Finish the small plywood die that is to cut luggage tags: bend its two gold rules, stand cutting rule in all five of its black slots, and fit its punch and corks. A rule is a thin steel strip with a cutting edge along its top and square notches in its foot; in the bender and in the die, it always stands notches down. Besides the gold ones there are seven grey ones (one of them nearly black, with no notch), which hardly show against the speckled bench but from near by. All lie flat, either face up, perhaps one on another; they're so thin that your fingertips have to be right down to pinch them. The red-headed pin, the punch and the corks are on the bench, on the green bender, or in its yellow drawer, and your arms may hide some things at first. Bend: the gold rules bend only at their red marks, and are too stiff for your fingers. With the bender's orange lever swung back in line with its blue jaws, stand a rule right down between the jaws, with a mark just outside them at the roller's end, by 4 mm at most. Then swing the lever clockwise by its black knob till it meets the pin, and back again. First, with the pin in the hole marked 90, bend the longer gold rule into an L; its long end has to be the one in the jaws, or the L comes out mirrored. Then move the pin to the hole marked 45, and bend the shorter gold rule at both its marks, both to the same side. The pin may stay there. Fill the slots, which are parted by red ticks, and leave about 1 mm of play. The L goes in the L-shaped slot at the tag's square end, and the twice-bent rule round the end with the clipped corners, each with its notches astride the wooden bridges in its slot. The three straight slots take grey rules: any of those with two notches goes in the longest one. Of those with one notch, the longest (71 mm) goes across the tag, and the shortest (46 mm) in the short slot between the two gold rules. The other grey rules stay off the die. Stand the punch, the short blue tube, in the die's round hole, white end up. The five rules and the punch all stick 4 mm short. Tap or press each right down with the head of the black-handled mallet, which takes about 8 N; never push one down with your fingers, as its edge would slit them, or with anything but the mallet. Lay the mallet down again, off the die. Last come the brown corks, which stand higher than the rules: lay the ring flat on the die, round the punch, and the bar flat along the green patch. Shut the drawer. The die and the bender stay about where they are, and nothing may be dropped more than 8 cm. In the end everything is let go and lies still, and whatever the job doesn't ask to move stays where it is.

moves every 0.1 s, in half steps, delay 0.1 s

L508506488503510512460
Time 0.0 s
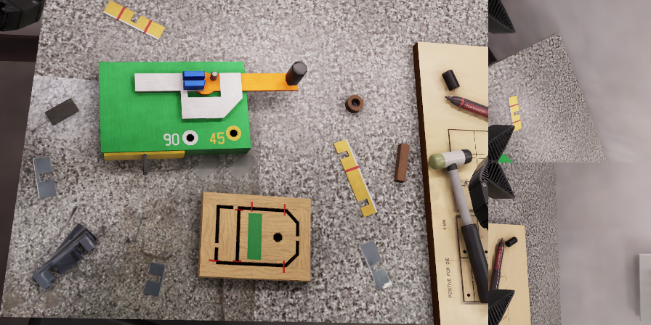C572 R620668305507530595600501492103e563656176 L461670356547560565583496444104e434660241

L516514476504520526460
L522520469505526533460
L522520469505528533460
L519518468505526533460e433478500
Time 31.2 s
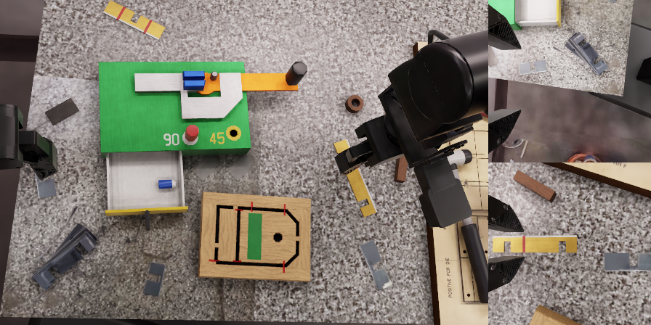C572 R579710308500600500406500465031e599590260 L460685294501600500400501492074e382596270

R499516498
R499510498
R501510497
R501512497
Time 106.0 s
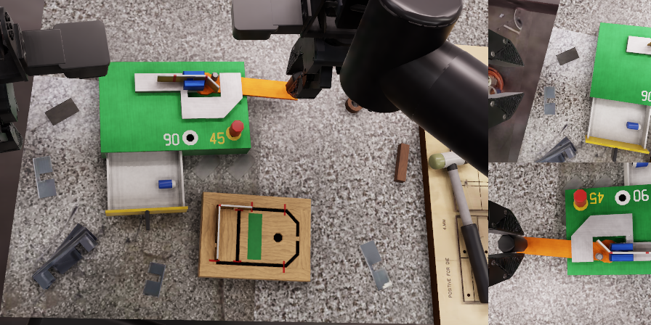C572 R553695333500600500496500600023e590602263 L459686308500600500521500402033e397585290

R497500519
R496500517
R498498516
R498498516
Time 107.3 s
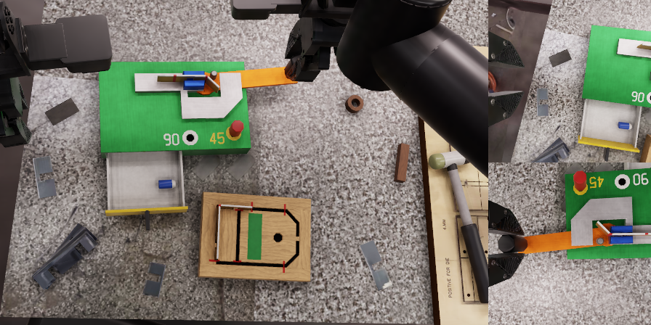C572 R553695339500600500495500600023e585604265 L463686311507600501520500402025e397586289

L548504521502504480495
L559504528504504472500
L543504521502504478500
L541506520501504480500
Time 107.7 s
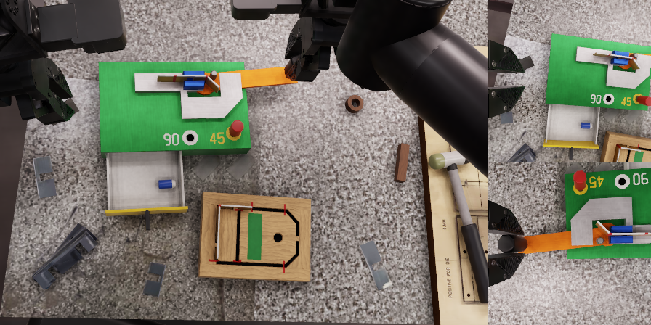C572 R553695339500600500496500600023e585604265 L475686316524597503516499401017e395587288

L555506529503504475500
L544508523502502480500
L541510520501504480500
L555508527502506473500
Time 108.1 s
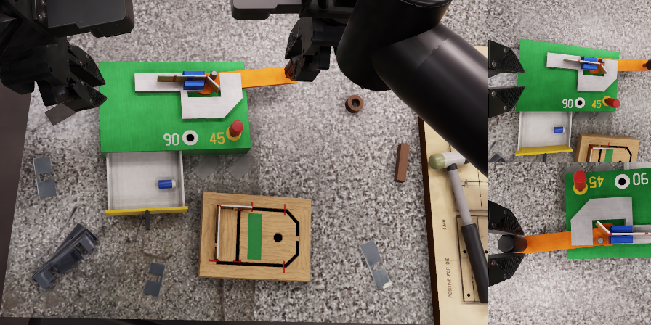C572 R553695339500600500496500600023e585604265 L485686322540592504513499401017e394589287

L544508523502504480500
L543512519501504480500
L558508526503504475500
L544510523501502480500e511532506
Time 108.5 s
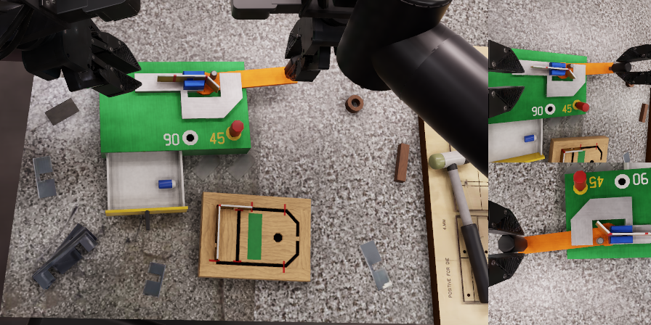C572 R553695339500600500496500600023e585604265 L497686328556583505509500400017e395593288

L537512515499504483500e511532506
L539510516501504482500
L531514513501504487500
L526508511500502489500
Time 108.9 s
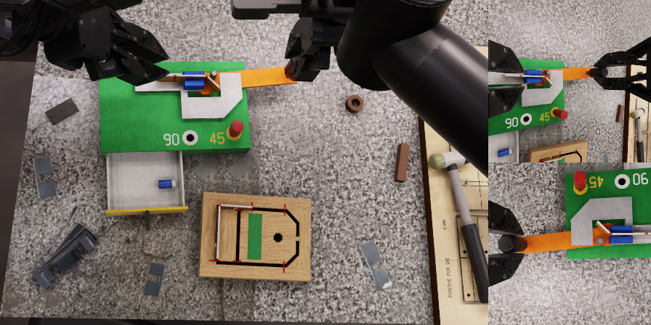C572 R553695339500600500496500600023e585604265 L505687332567574504506500400017e398598289

L518506508499502492500
L512512504
L505518502
L504518498
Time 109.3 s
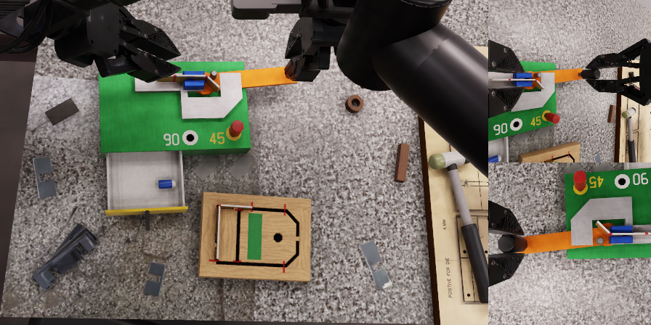C572 R553695339500600500496500600023e585604265 L508688334570571503505500400017e400600290

L502516499
L502516499502500499500
L502516499
L499516498
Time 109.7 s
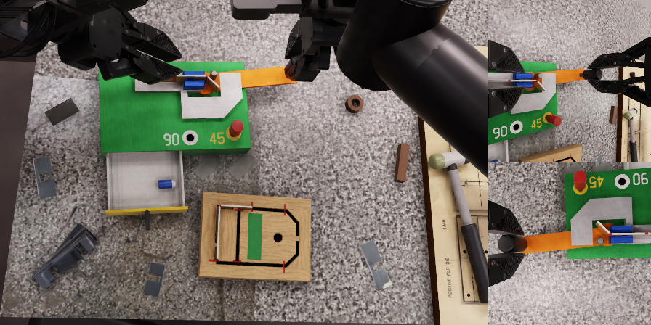C572 R553695339500600500496500600023e585604265 L509691334571571504505500400017e401601291

L500510500
L500506500
hold
hold
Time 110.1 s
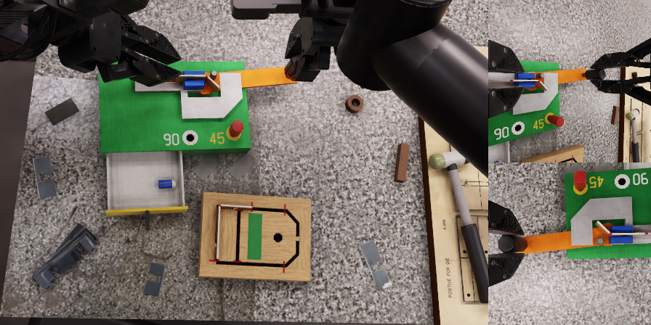C572 R553695339500600500496500600023e585604265 L509692334571571504505500400017e401602291

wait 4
L502506499
L502512499
L499516498
L499516498
L499514498
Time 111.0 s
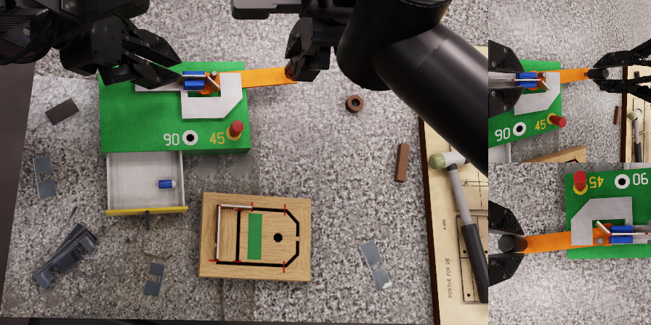C572 R553695339500600500496500600023e585604265 L509694334571571504505500400017e402603291

L501514497
L500510500
L500506500500498500484
L500502500500498500484
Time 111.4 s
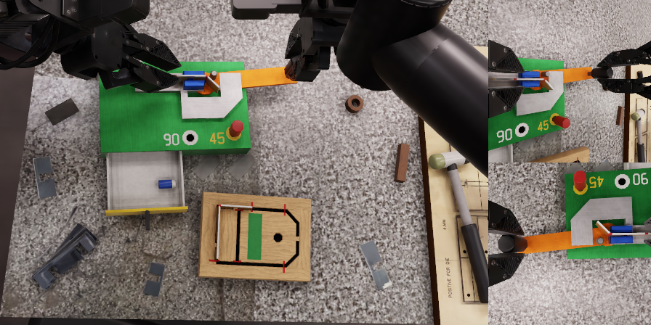C572 R553695339500600500496500600023e585604265 L509697334571571504505501400014e403604291

L501500497497500499490
hold
hold
hold
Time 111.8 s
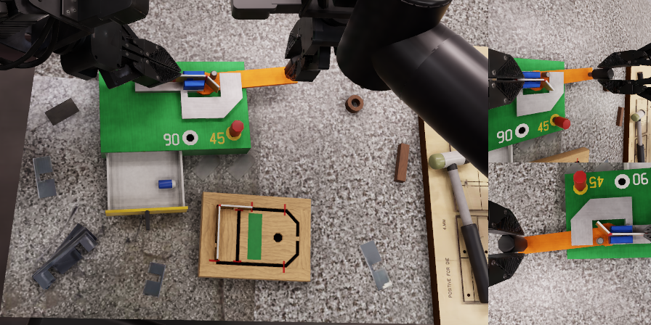C572 R553695339500600500496500600023e585604265 L509697334571571504506500400002e403604291

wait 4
L504498498
L508496499
L522496500
L533496502502498499499
L536496503
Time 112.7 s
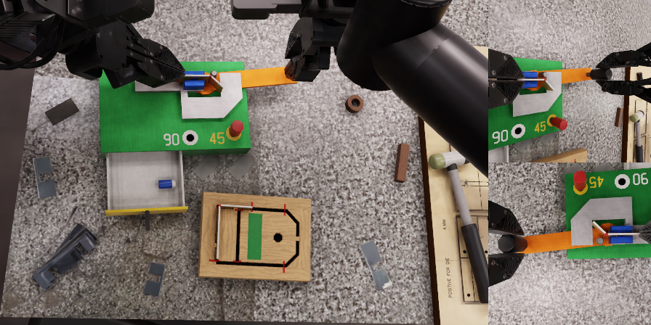C572 R553695339500600500496500600023e585604265 L511697334571571504506500400002e404604292

L529498501
L524500501
L513500501
L512500502500498500499
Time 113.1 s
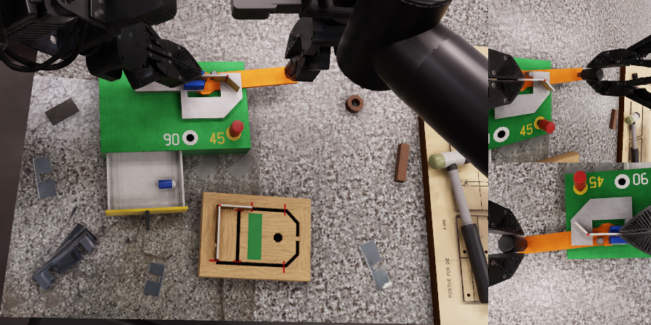C572 R553695339500600500496500600023e585604265 L516696334571570505507500400002e407605294

L512500502
L513500501
L513500501
L513500501
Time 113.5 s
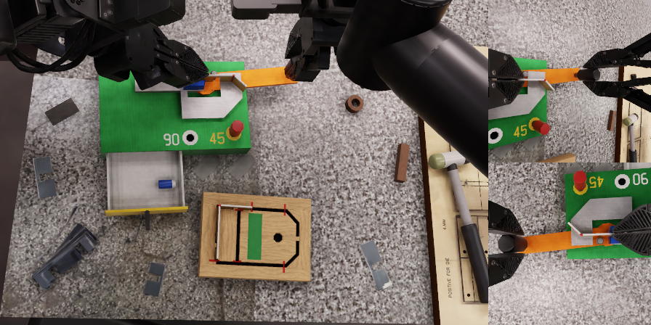C572 R553695339500600500496500600023e585604265 L519696334571570505508500400002e409606295

L512500502
L506500500
hold
hold
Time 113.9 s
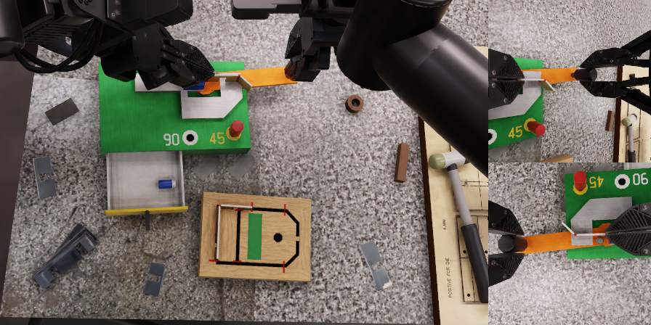C572 R553695339500600500496500600023e585604265 L520696334571570505508500400002e410606296

hold
L500500500500498500515
L500500500500498500515
L498500501500500500512
L497500503501500502505
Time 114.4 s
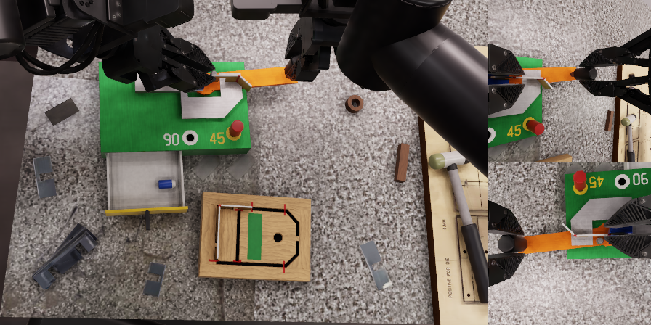C572 R553695339500600500496500600023e585604265 L521696334571570505508500400012e410606296

L498500505
L500498504
L500498504
R500506470 L500498504
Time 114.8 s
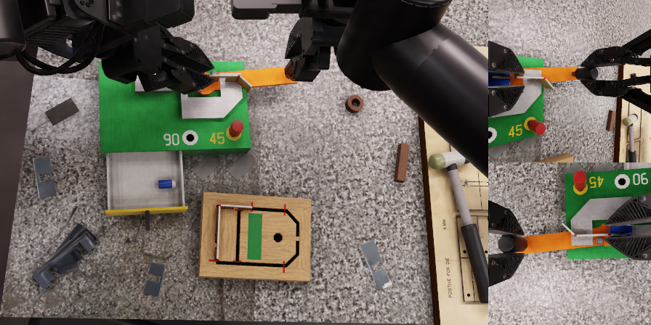C572 R553695339500600500496500600023e586604264 L520697334570571505508500400015e410606296

R500512442 L500498504
R498510453 L500500504
R492510449 L500500504
R487512432 L500500504
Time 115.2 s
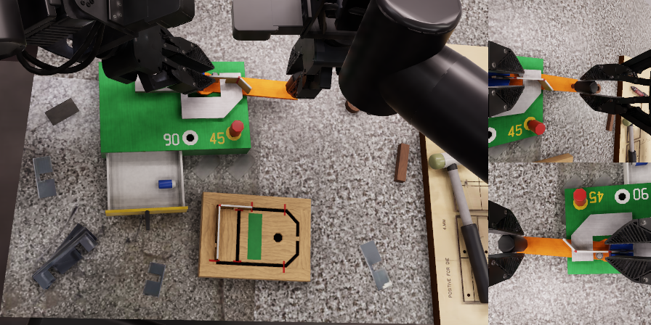C572 R553695332500600501497499600023e592604261 L521697334570571505508500400015e410606296

R488512444 L497500503
R479510444 L497500503
R472510432
R474510442
